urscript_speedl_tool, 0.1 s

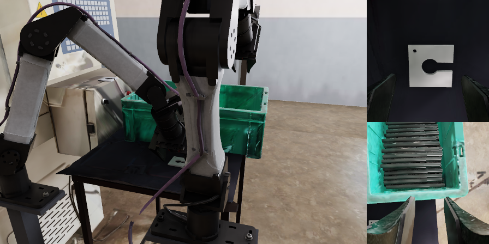R 161 143 767, 29 60 75, 93 0 -36, 32. L -24 402 720, 21 82 53, 94 -1 -35, 74. Camera 424, 0 37 93, 100 1 0

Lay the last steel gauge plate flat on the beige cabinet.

speedl(in_tool([0.000, 0.000, 0.000, 0.00, 0.00, 0.00]), a=5) # right
rq_move(161) # right
speedl(in_tool([-0.002, -0.003, 0.001, 0.00, 0.00, 0.00]), a=5) # left
rq_move(37) # left
